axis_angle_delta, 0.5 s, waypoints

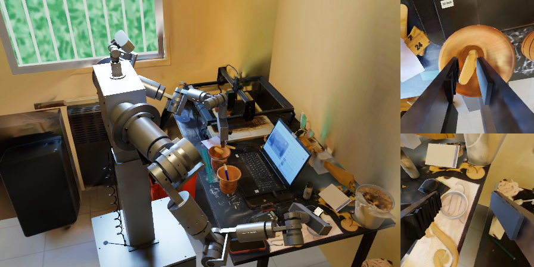R 647 -652 144, 76 20 -62, 25 -97 0, 60. L 475 20 158, 3 -2 -100, -32 -95 1, 21. Camera -259 -1455 1356, 31 77 -56, 93 -37 0

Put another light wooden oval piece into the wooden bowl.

right position: 0.0 0.0 0.0; rotation: 0.11 0.76 0.64 0.3; gripper: 6.0
left position: -1.6 -1.2 0.0; rotation: 0.47 0.88 0.01 1.7; gripper: 1.5
